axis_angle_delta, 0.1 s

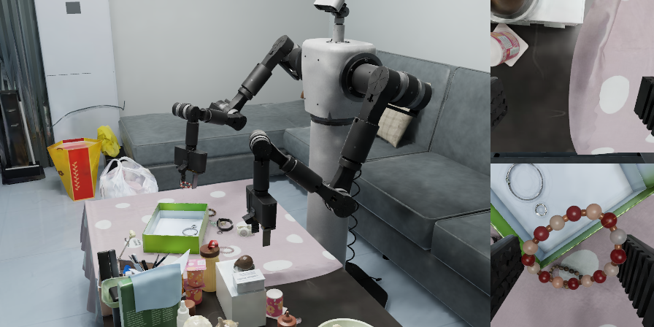R 580 -102 169, 13 6 -99, 53 -85 2, 57. L 483 432 191, -1 -2 -100, 2 -100 2, 80. Camera 984 1680 916, -32 -88 -34, -94 34 0

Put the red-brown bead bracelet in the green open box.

right position: 1.0 0.5 -1.5; rotation: 0.44 -0.02 0.90 1.1; gripper: 4.3
left rotation: 0.01 0.02 1.00 0.1
